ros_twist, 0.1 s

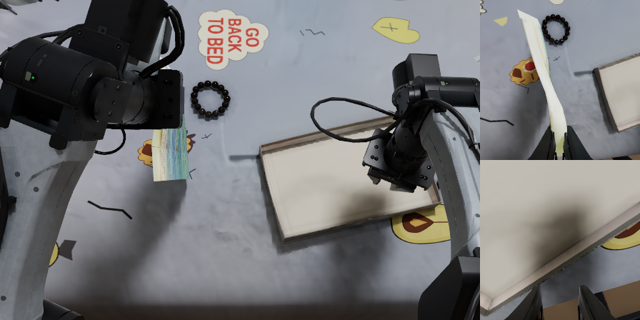R 300 -243 155, 0 0 -100, -42 -91 0, 26. L 327 105 350, 48 -12 -87, -8 -99 10, 8. Camera -1 2 873, 43 -1 -91, 0 -100 0

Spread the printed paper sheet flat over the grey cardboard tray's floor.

right_twist: {linear: {x: 0.000, y: 0.000, z: 0.000}, angular: {x: 0.00, y: 0.00, z: 0.00}}
right_gripper: {position: 0.026}
left_twist: {linear: {x: -0.027, y: 0.078, z: -0.033}, angular: {x: 0.06, y: 0.09, z: 0.03}}
left_gripper: {position: 0.000}
